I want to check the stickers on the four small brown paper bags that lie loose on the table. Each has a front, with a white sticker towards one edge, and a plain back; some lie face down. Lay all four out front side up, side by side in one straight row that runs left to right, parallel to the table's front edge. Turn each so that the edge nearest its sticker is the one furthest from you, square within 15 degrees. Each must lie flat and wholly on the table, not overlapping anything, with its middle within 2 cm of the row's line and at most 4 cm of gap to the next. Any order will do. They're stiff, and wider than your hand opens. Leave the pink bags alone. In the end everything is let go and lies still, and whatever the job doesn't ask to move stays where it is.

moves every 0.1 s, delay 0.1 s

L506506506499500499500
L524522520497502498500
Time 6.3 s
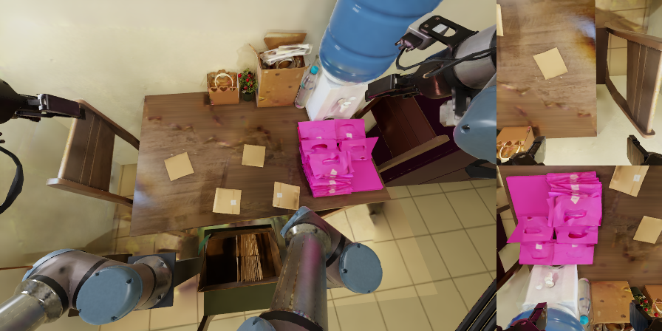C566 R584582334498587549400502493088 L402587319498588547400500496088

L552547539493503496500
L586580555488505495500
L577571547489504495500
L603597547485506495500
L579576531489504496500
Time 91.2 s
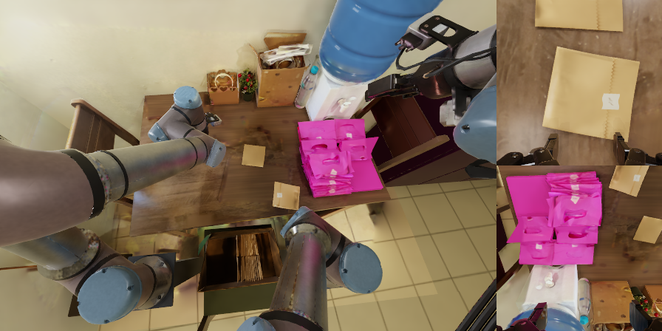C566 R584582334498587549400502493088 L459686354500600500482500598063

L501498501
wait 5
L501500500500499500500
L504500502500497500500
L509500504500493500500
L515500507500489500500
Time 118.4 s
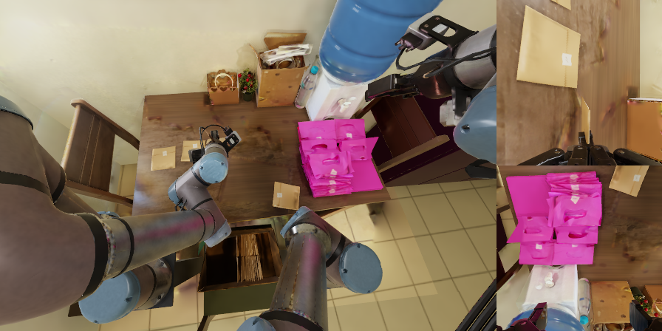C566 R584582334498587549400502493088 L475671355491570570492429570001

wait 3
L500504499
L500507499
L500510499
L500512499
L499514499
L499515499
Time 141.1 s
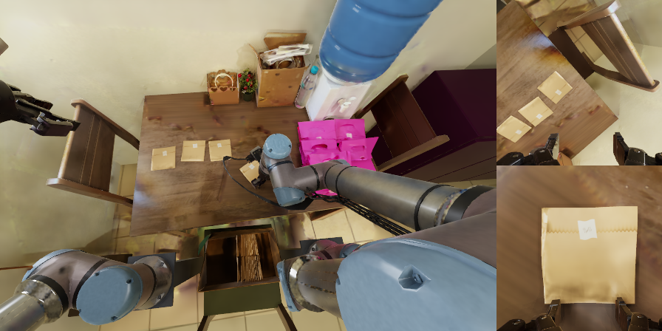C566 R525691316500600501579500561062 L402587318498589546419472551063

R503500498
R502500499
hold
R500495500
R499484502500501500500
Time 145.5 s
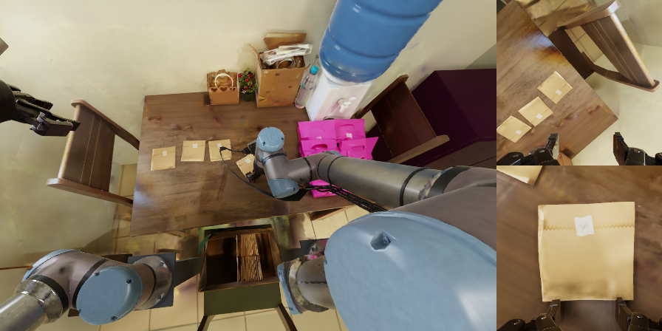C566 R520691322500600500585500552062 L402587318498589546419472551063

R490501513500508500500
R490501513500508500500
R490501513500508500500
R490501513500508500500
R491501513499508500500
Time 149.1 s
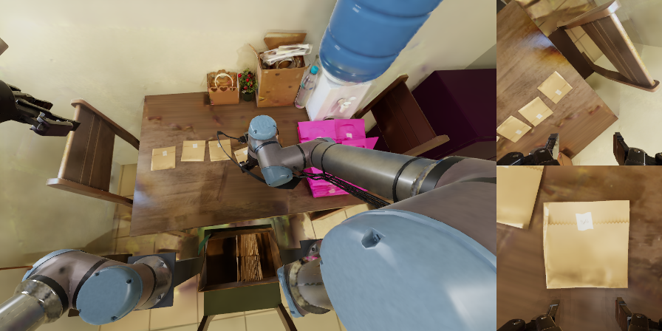C566 R515687328500600500593500537062 L402587318498589546419472551063

R500514499
R500512500
R500509500
R499506501
R499504503
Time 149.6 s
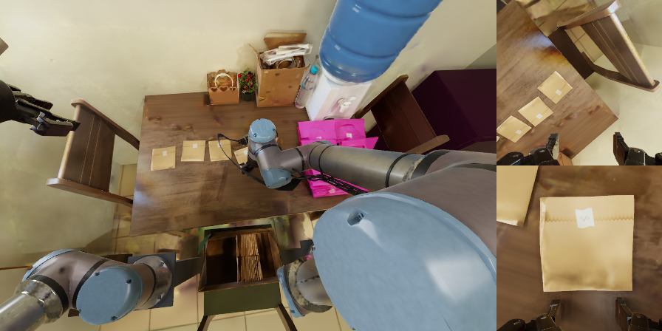C566 R515690328500600500593500536062 L402587318498589546419472551063

R498503504
R497502507
R496501508
R495501510500502500500
R494501511500504500500
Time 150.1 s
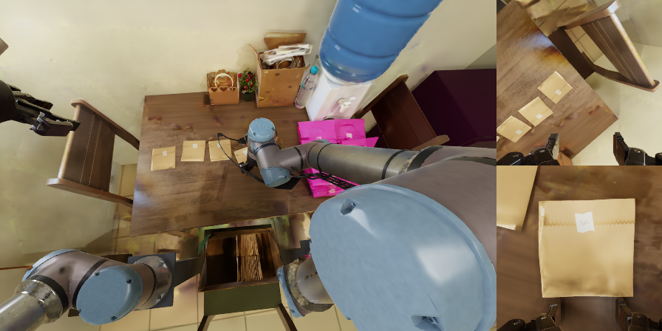C566 R515691330500600500593500536062 L402587318498589546419472551063

R493501511499505500500
R493501512499506500500
R492501512499507500500
R492501513500508500500
R492501513500508500500
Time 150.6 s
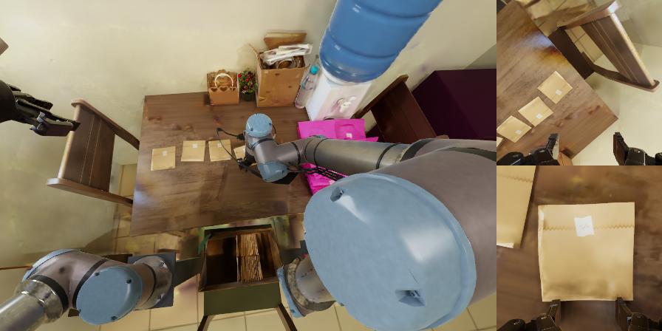C566 R513691333500600500595500531062 L402587318498589546419472551063

R493501513500508500500
R493501513500508500500
R493501514500508500500
R494501514500508500500
R494501513500507500500
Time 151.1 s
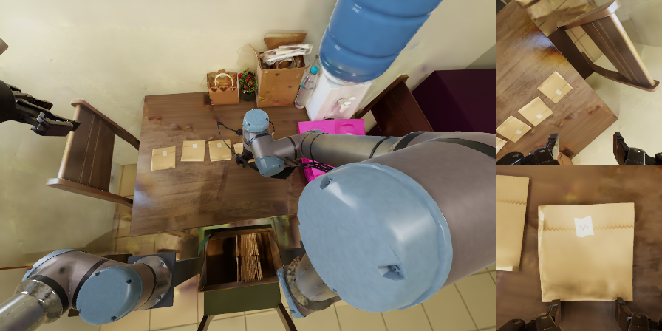C566 R511691338500600500597500523062 L402587318498589546419472551063

R495501510499506500500
R496501510499505500500
R496502509499505500500
R496502508500505500500
R497502506500504500500
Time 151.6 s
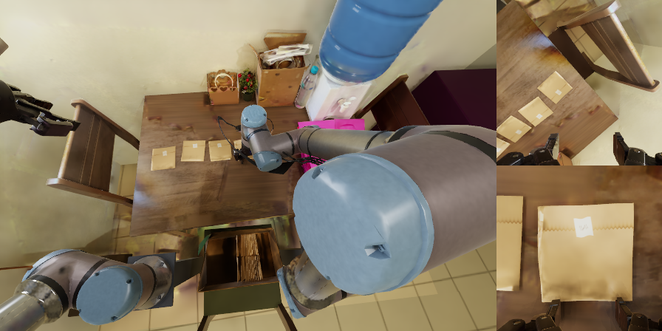C566 R509691341500600500599500517062 L402587318498589546419472551063

R498502504
R499500501
R499498500
R500494498500500500526
R500489496500500500526
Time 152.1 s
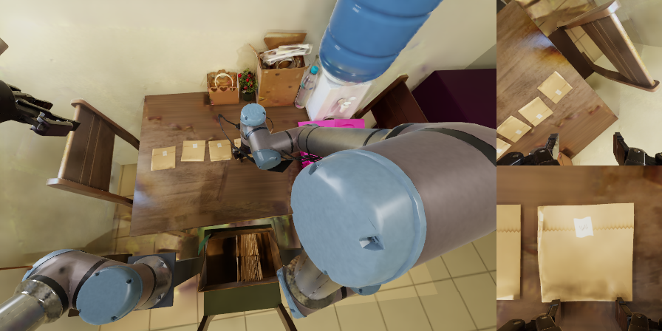C566 R509691343500600500599500514062 L402587318498589546419472551063

R500485496500500500526
R500482495500500500526
R500486496500499500518
R500490497
R500494498
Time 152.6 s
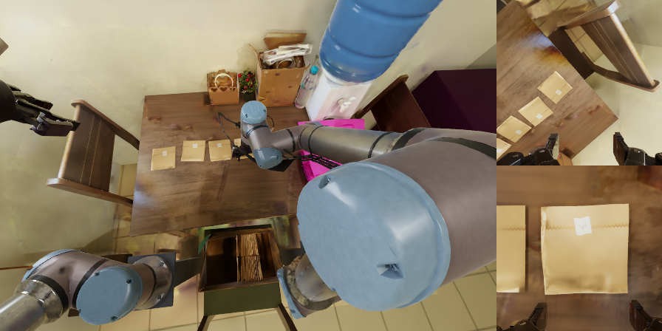C566 R509687342500600500599500513088 L402587318498589546419472551063

R500497499
hold
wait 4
R503496504500502500500
R513481513501506502500
R530459526503511504500
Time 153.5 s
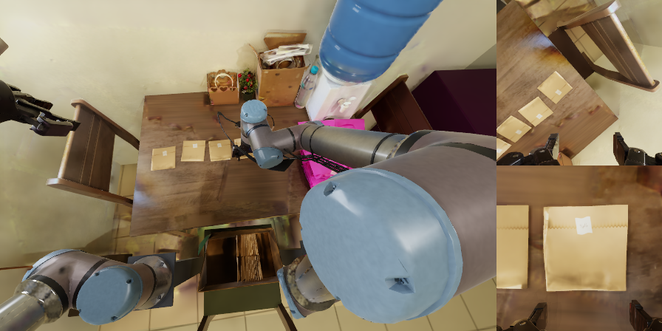C566 R509686341500600500599500514088 L402587318498589546419472551063

R551432540505518507500
R574404548508525510500
R564418539507521508500
R582400537509525509500
R562425524507519507500
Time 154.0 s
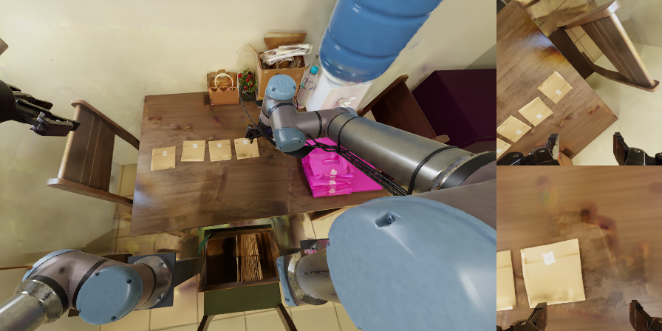C566 R524666352494600506600507497088 L402587318498589546419472551063

R581405520509524508500
R597385510512529509500
R582404506510524508500
R593388493512528508500
R568418490509521506500
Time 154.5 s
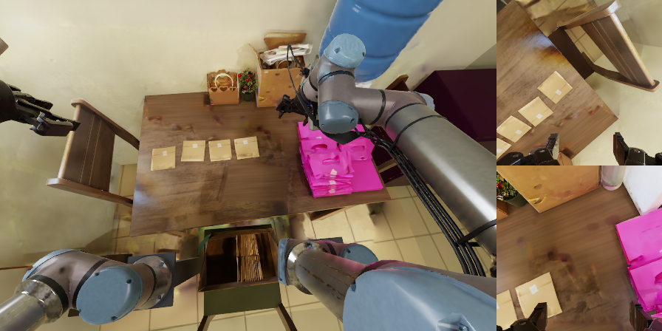C566 R548637358488598518595516473088 L402587318498589546419472551063

R575404477512525506500
R577396464514528506500
R562415467512523504500
R559411457513525504500
R551416451513525503500
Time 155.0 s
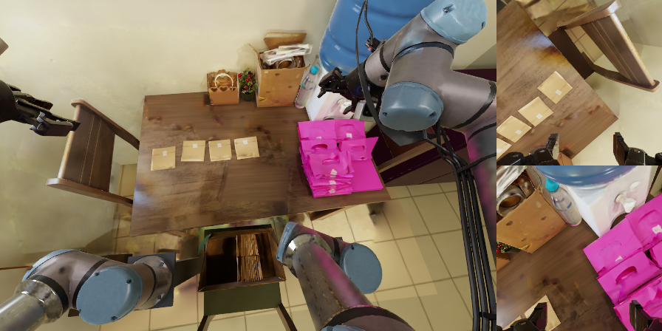C566 R571608351489594533584527453088 L402587318498589546419472551063

R543419447513524502500
R534429449512522502500
R522447459509517501500
R513466472506512501500
R507480484504507500500
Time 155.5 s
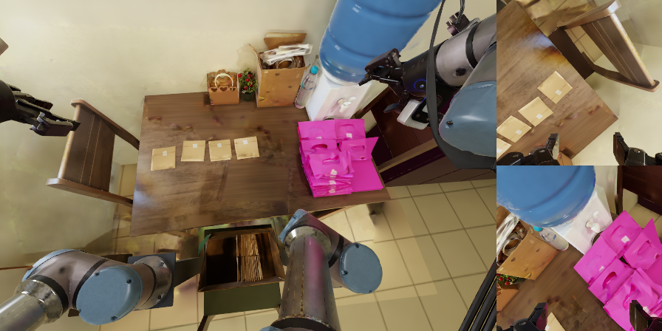C566 R583586337496589546571535439088 L402587318498589546419472551063

R504490492502504500500
R502495496
R501497498
hold
hold
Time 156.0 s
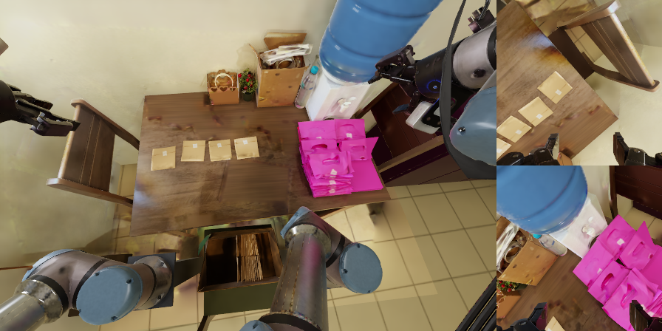C566 R584583333498587548568536437088 L402587318498589546419472551063

hold
hold
hold
hold
hold
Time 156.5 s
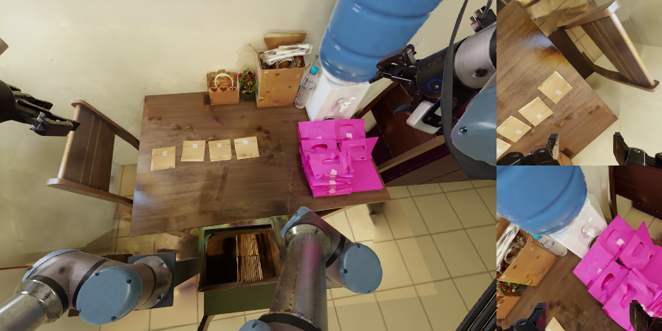C566 R584582333498587549568537436088 L402587318498589546419472551063

hold
hold
hold
hold
hold
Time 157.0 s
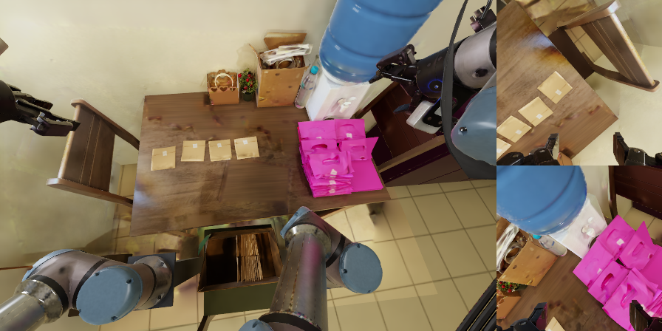C566 R584582333498587549568537436088 L402587318498589546419472551063

hold
hold
hold
hold
hold
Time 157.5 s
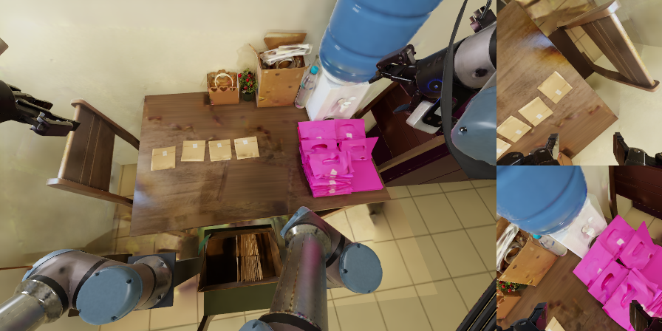C566 R584582333498587549568537436088 L402587318498589546419472551063

done
